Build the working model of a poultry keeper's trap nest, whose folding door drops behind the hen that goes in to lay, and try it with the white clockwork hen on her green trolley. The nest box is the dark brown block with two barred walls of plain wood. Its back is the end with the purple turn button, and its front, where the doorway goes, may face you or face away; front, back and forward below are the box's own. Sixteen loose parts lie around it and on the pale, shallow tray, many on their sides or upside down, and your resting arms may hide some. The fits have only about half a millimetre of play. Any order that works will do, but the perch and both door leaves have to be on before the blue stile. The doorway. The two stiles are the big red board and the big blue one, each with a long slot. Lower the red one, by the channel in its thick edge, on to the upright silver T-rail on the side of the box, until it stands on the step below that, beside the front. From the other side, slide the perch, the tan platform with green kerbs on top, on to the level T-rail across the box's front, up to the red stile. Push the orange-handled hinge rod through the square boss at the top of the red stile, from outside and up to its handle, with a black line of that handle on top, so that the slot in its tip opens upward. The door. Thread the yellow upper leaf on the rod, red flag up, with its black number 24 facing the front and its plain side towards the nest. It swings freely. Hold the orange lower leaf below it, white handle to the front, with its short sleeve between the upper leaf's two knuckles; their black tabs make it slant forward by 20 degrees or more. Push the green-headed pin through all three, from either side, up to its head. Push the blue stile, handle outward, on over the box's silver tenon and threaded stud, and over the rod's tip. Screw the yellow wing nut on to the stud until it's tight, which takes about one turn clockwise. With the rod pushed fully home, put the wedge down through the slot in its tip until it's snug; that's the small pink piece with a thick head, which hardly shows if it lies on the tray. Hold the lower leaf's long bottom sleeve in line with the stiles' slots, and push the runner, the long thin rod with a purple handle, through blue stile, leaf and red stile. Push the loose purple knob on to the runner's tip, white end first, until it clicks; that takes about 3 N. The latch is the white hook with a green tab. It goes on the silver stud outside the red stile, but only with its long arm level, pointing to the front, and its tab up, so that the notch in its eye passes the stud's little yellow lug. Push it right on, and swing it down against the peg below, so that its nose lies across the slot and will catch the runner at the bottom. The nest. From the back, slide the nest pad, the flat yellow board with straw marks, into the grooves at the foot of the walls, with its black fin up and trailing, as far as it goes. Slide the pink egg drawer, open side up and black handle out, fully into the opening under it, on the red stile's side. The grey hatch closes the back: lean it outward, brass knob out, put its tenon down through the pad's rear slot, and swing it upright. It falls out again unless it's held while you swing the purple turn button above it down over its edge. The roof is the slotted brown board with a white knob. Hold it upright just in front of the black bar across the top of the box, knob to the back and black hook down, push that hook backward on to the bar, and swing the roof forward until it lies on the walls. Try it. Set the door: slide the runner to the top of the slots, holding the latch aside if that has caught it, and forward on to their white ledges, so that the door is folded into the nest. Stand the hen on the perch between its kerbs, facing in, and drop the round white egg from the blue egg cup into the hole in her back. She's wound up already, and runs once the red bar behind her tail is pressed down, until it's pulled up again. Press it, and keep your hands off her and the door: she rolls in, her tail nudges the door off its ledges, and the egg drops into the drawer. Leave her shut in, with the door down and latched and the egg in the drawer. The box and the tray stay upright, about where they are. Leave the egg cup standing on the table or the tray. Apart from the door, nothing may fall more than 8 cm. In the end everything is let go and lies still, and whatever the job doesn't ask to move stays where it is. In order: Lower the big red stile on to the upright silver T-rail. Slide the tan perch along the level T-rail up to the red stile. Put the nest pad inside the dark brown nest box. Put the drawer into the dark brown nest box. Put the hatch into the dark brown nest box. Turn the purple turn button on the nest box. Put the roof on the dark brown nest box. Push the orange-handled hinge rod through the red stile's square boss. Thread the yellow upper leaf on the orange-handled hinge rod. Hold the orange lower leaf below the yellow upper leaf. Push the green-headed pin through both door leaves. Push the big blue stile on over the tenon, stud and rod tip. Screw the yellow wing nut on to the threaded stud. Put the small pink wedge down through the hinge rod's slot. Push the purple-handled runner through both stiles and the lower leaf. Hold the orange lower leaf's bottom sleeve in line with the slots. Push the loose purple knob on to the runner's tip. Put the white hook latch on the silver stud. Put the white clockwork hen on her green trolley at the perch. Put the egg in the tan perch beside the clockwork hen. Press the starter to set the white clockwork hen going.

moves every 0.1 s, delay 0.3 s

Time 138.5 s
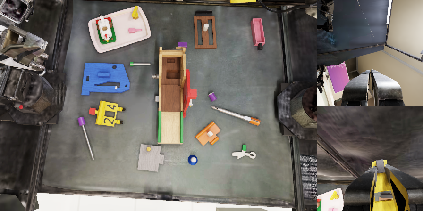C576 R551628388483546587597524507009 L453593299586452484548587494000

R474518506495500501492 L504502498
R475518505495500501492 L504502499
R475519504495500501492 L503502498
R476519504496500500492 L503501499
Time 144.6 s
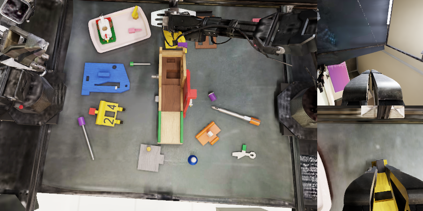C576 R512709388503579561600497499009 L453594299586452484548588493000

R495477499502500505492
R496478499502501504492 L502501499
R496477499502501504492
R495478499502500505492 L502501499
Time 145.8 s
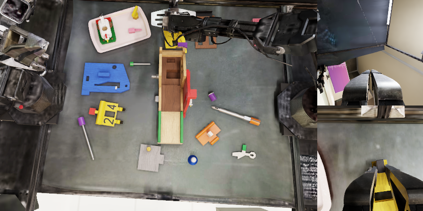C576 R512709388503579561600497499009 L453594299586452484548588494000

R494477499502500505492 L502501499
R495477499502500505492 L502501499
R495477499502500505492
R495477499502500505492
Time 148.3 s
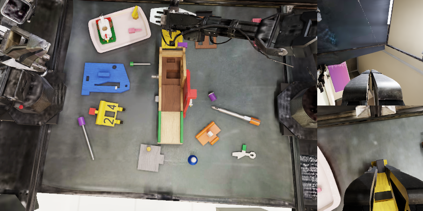C576 R512705385506580559599502487009 L454594299586452484547588494000

R494475496502501505492
R495475496502501505492
R494475496502500505492
R493475496502500505492
R493475496502500506492
R493475496502500506492
R494475496502500505492
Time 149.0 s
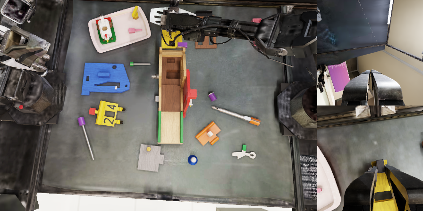C576 R512704385507580560599502486009 L454594299586452484547588494000

R493475496502500505492
R494475496502500505492
R493475496502500505492
R493475495502500506492
R493476495502500505492
R494475496502500505492
R493475496502500505492
R493475496502500506492
R493475496502500506492
R493475496502500505492
R494475496502500505492
R494476495502500505492
R493475496502500505492
R493475495502500506492
R493475496502500506492
R492473496502499504492
R490471496503498502492
R489469498504497501492
R488469499504497500492
R491475498503498501492
R494478496502500502492
R495480493502500504492
R494480492502500504492
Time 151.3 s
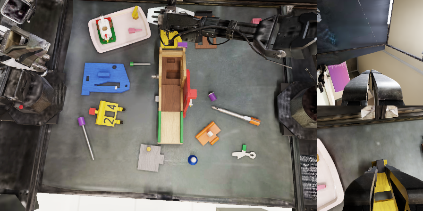C576 R510701384508579561599498489009 L454594299586452484547588494000

R495483493502500504492
R496485495502500504492
R498487496502501504492
R499489497502501504492
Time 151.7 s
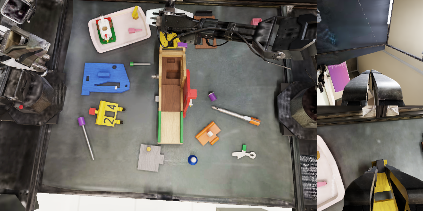C576 R509701383508578561599498490009 L454594299586452484547588494000

R498488497501500504492
R497486497501500503492
R498486497501500503492
R498485498501500503492
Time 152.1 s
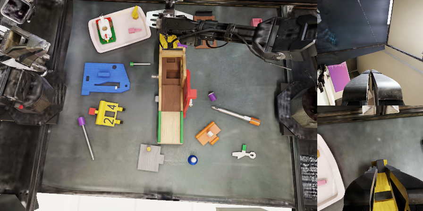C576 R509702382508578562599499489009 L454594299586452484547588494000

R497484498501500503492
R497484498501500503492
R498484497501500503492
R497483498501500504492
R497483498501500504492
R498483498501500504492
R498483498501500504492
R498483498501501504492
R498482498502501503492
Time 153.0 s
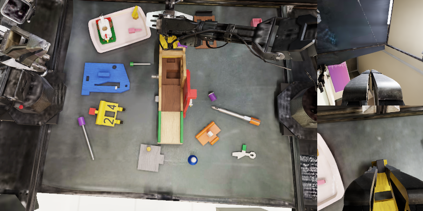C576 R509703382508578562599499490009 L454594299586452484547588494000

R498482498501500503492
R497482498501500504492
R497482499502500504492
R497482498502501504492
R497482499501501504492
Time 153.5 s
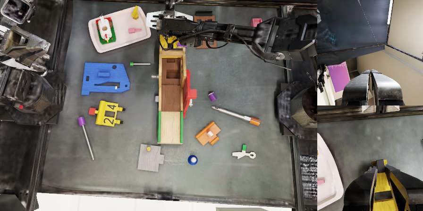C576 R509703382508578562599498490009 L454594299586452484547588494000

R497482497501500504492
R496482498501500504492
R497482498501500504492
R497483498501500503492
R497482498502500504492
R497482498502500504492
R497482498501500504492
R498482498501501503492
R497481498501501504492
R498483499501502504506
R498484498500502504500
R499486499500503503500
R499486500500503504500
R500487500499503503500
R501487501499504504500
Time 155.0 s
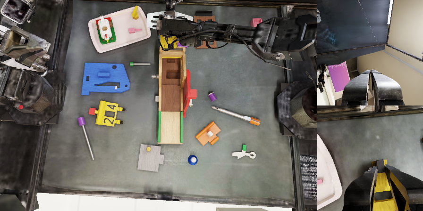C576 R510704381509579561599497488009 L454594299586452484547588494000

R499485502500503504500
R499485502501502504500
R498483502501502504500
R498483502501502504500
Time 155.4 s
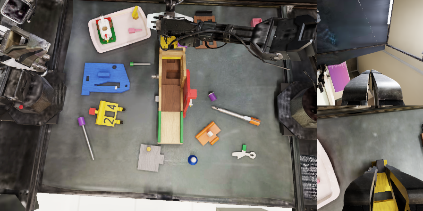C576 R511705381511580559599496486009 L454594299586452484547588494000

R498483502501502504500
R498482502502501505500
R498483502502501504500
R498482502502501504500
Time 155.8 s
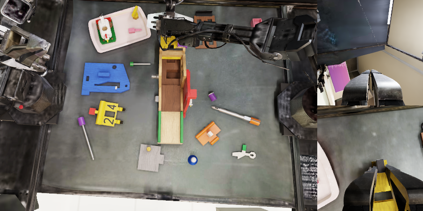C576 R511705381512580559599496486009 L454594299586452484547588494000

R499482502501501504500
R499482502501502504500
R500483502501502503500
R499482502502501504500
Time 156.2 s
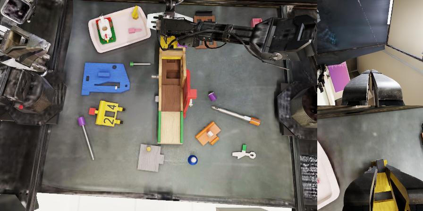C576 R511706381511580559599497486009 L454594299586452484547588494000

R498482502502501504500
R498482502502501504500
R499482502501501504500
R499482502501501504500
R498482502502501504500
R498482502502501504500
R498482502502501504500
R499482502501501504500
R498482501501501504500
R498482501501501504500
R499483501502501504500
R498482502502501504500
R499482502502501504500
R499482501501501504500
R498482501501501504500
R499482500502501503500
R500482499503502504500
R500482498503501504500
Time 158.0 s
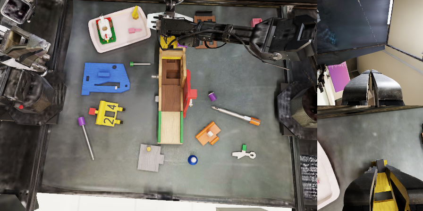C576 R511706381511580559599497486009 L454594299586452484547588494000

R500482496503501503500
R499481495503501503500
R498479495503501504500
R497478493502500504500
R496478492502500504500
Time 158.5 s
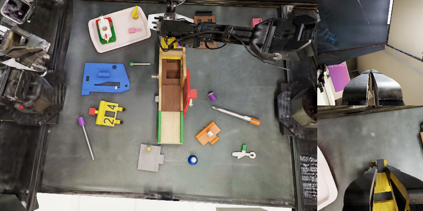C576 R512706381512579560599497484009 L454594299586452484547588494000

R496477492502500504500
R495476491503500504500
R495476491502500505500
R495475490502499505500
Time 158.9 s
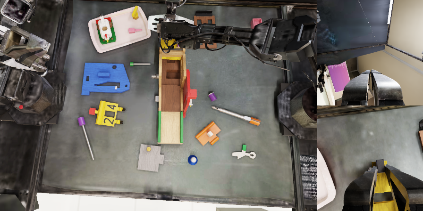C576 R512707380513579560599496484009 L454594299586452484547588494000

R494475489502499505500
R493475488502499504500
R492475487502499505500
R491476485501499505500
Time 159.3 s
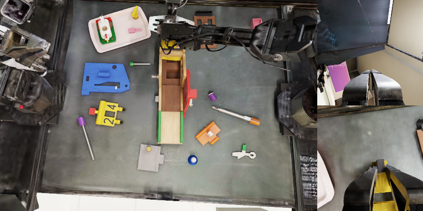C576 R513707380514578561598496483009 L454594299586452484547588494000

R490476484501498505500
R490476483501498505500
R489475483501498505500
R489476484501498505500
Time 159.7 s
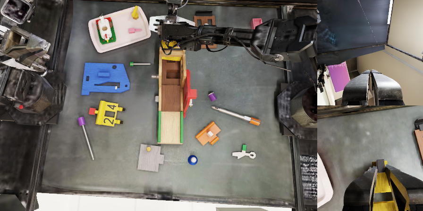C576 R513706380514578561598496482009 L454594299586452484547588494000

R489476484501498505500
R488475485501497505500
R488476484501497505500
R488476484501498505500
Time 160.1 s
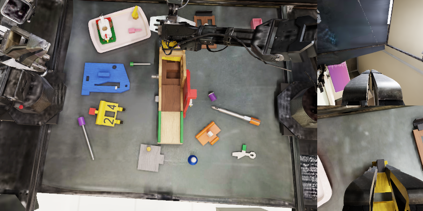C576 R514706379515578561598496482009 L454594299586452484547588494000

R488476485501498505500
R488476484501497505500
R488476484501497505500
R487476485501497506500
R487476485501497506500
R488476485501498505500
R488476485501498505500
R488477485501497505500
R488477485501497505500
R488476485501498506500
R487477484501498505500
R488477485501497505500
R487477484501497506500
R487476485501497506500
R487476485501497505500
R488477485501498505500
R488477485501498505500
R487476485501497506500
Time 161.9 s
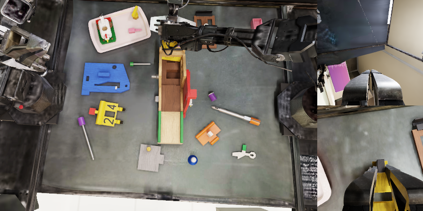C576 R514706379515578561598496482009 L454594299586452484547588494000

R487477485501498506500
R488476488502497505500
R488475490503496505500
R488475492504496505500
R488474494504496505500
R489474495504496505500
R490474496504496505500
R492474499504496505500
R493474500505496505500
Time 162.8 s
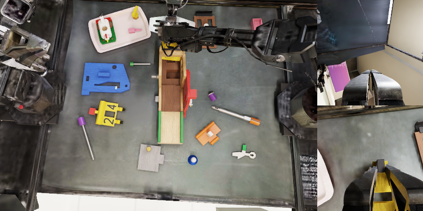C576 R513705380513576564599496485009 L454594299586452484547588494000

R494475499504498505500
R496475499503499505500
R497476498502500505500
R497477498502500505500
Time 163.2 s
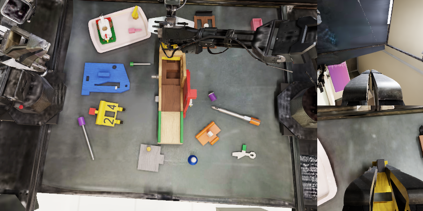C576 R511705380510574566599497490009 L454594299586452484547588494000

R498476499502500505500
R497476498502500505500
R497475499502501505500
R498476499502501505500
R497476498502500505500
R497476498502500505500
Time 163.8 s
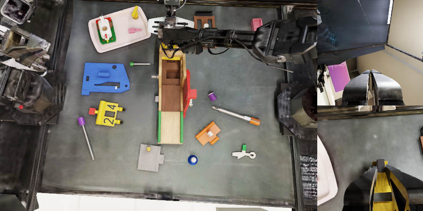C576 R511705380509574567599497490009 L454594299586452484547588494000

R497476498502501505500
R498476498502501505500
R497476498502500505500
R497476498502500505500
R497476498502500505500
R497476498502500505500
R497476498502501505500
R497476498502501505500
R497476498502500505500
R497476498502500505500
R496476498502500505500
R497476498502500505500
R497476498502500505500
R497476498502500505500
R497476498502501505500
R497477498502500504500
R497483497501500503500
R497486496
R497487496
R496488495
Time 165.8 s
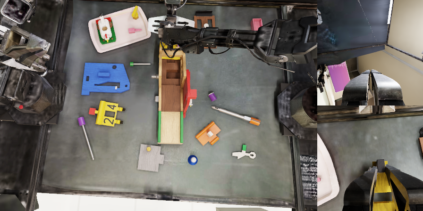C576 R511703380508574567599498490009 L454594299586452484547588494000

R496489494501500502500
R497490494
R496490494
R496491493
R495490491
R496489491
R495488490
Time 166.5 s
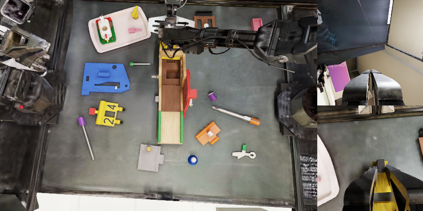C576 R511703380509573567599498489009 L454594299586452484547588494000

R495487489
R494486489500499503500
R493486488500498503500
R493486487500498503500
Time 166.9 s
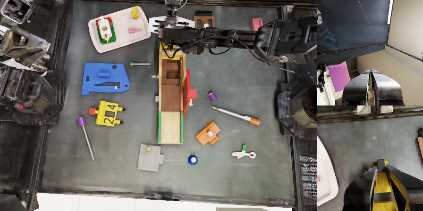C576 R512703380510573567599498489009 L454594299586452484547588494000

R493486486499498503500
R492486485499498503500
R500500500500500500500
hold
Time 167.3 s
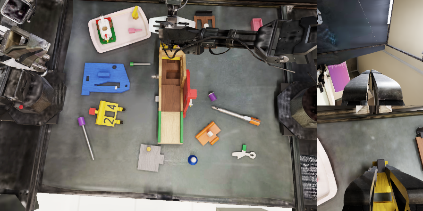C576 R512703380510573567599497488009 L454594299586452484547588494000

hold
R499495499
R499494499
R499495499
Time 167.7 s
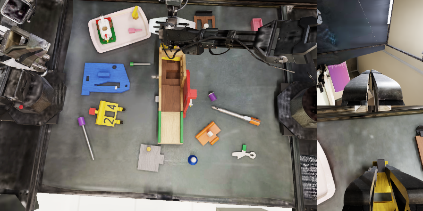C576 R513704379511574567599496488009 L454594299586452484547588494000

R498496499
R497497499500499501500
R496498498500498500500
R495500498
R494499498500498500500
R493499498500497500500
R492498497500497501500
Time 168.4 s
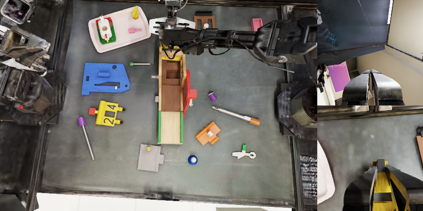C576 R512705380511573567599495489009 L454594299586452484547588494000

R491499497499497501500
R491498495
R491498493500497501500
R492498493
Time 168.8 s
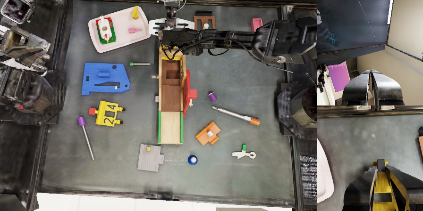C576 R512706380510573567599494492009 L454594299586452484547588494000

R492497493
R493496493
R493496493
R493497493
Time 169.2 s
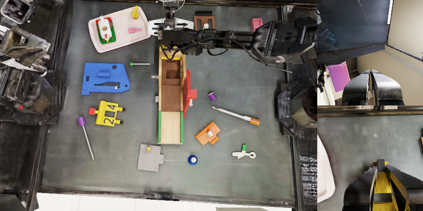C576 R511706380509574567600494493009 L454594299586452484547588494000

R493497493
R493496493
R493497493
R494497493
R494496493
R494497493
R494497493
R494497493
R494497493
R495497494
R495497494
R495497495
R495497494
R494497494
R495497494
R495497495
R495497495
R494497494
R495497494
R495497495
R495495495501499501500
R496492497502499501500
R496491498504499502500
R498489499504500502500
R500489500504501501500
R502489501504501501500
R502491500504501501500
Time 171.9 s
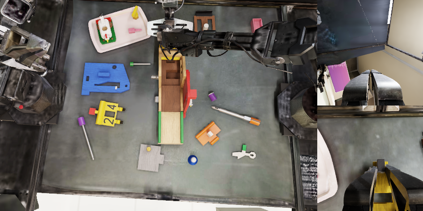C576 R510705380508571570600495494009 L454594299586452484547588494000

R502496500504501500500
R502498499504501500500
R502501498504500500500
R503502499
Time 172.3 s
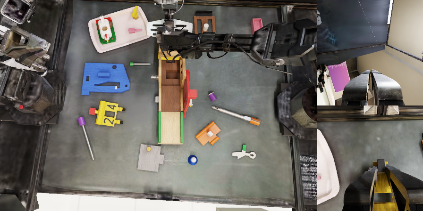C576 R510704380508568573600495494009 L454594299586452484547588494000

R503502499
R503502499
R502502498
R502501498
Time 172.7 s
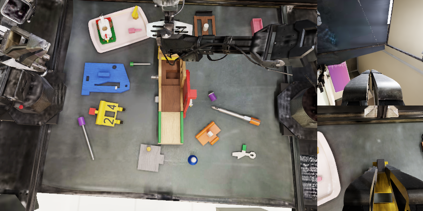C576 R510703380508566575600496493009 L454594299586452484547588494000

hold
hold
hold
hold
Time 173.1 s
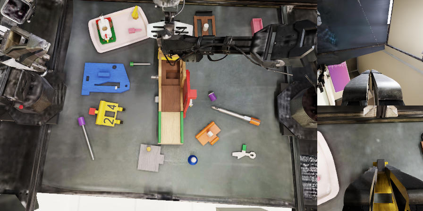C576 R510704380508566575600495493009 L454594299586452484547588494000

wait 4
R499498501
R500498503
R500498504
R500497506
R500497506
R500498506
R500497506
R500496506
R500496505
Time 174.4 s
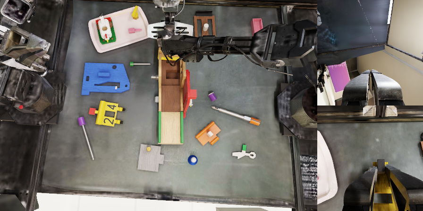C576 R510704380508566575600495494009 L454594299586452484547588494000

R500497506
R500496506
R500497506
R500497506
R500497506
R500497505
R500497506
R500498505
R500497505
R500497505
R500497505
R500497505
R500497505
R501497506
R501497505
R502498505
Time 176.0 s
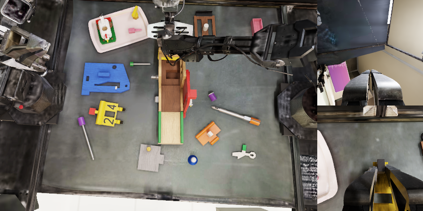C576 R510704380508566575600495494009 L454594299586452484547588494000

R502498505
R502499505
R502498505
R502499505
R503498506499501500509
R503496508498501501500
R503496508497501502500
R504494510497501503500
R505493509496501503500
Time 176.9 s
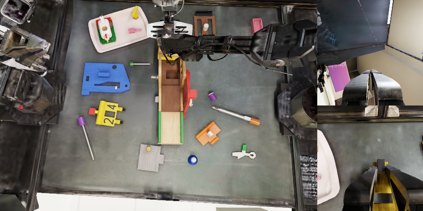C576 R509704380507567574600495495009 L454594299586452484547588494000

R504493506495500503500
R504493505494499503500
R504494504494499503500
R505496504494500502500
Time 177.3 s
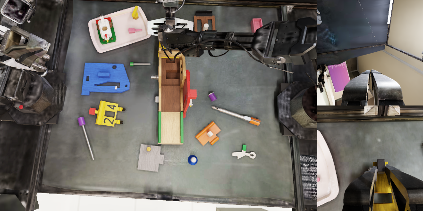C576 R510704381506571570600496495010 L454594299586452484547588494000

R507498503493500502500
R505496503496500502500
R504494504
R504496503
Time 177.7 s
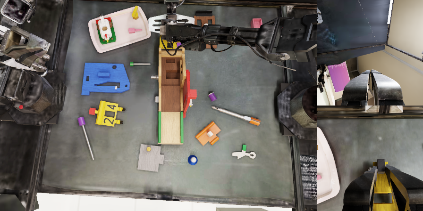C576 R510705381503577564600498498010 L454594299586452484547588494000

R504497502
R505497503
R505497503
R505497502
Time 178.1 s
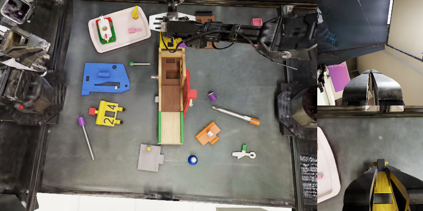C576 R510704382502578563600499498010 L454594299586452484547588494000

R505497503
R504498502
R503498502
R504499501
R503498502
R503498502
R504498502
R503498502
R503498502
R504499501
R504499501
R503498502
R503498502
R503498502
R503498502
R504498502
R503498502
R503499501
R503500501
R503500501
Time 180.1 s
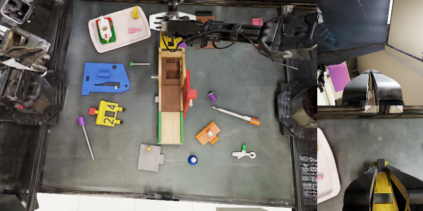C576 R511703382502578563600499498010 L454594299586452484547588494000

R503501500501500499500
R503503499503500498500
R501503498505499498500
R500504497505499499500
R498506494505498498500
R497507493505498498500
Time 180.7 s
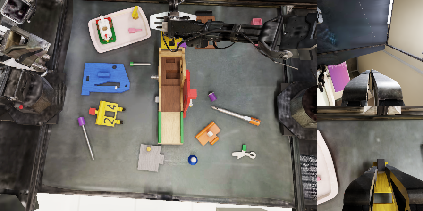C576 R512703383503576565600499497010 L454594299586452484547588494000

R497508493505498498500
R498510493505498497500
R499512492505498497500
R502514493505499496500
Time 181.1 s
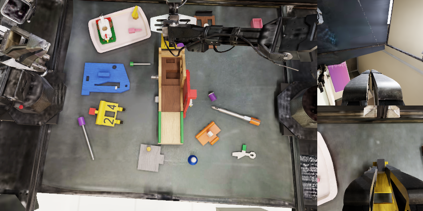C576 R511703382502572570600499498010 L454594299586452484547588494000

R502513493503499496500
R501512495502500497500
R501510496
R501510496
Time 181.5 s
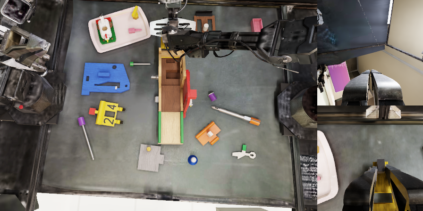C576 R511704381502567574600498499010 L454594299586452484547588494000

R501510496
R501511496
R501510496
R500510495
